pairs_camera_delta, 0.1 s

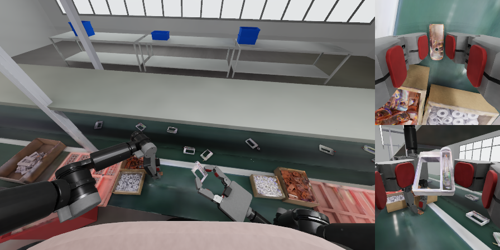R 64 246 654, -78 -56 29, 61 -56 57, 32. L -204 336 871, 5 68 74, 19 72 -67, 33. Base. Camera 881, 1 -69 -73

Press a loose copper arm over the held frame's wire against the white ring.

R: position x=+0 y=+0 z=+0 grip=-9 | L: position x=-1 y=+1 z=+1 rotation rx=+0.0 ry=+0.0 rz=-0.1 | base forward=+0 left=+0 turn_left=+0.0
